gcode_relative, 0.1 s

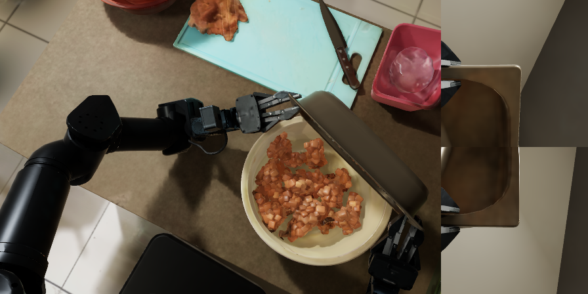R 425 -275 219, 87 20 45, 11 -97 23, 16. L 537 21 217, 51 -72 47, -74 -65 -19, 17. Camera 224 25 902, 22 12 -97, 49 -87 0

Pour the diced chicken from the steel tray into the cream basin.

T1 G91 G1 X0.1 Y-0.3 Z1.4 A0.3 B-0.3 C0.0 S0.0
T2 G91 G1 X0.5 Y0.7 Z-0.7 A0.0 B0.0 C0.2 S0.0
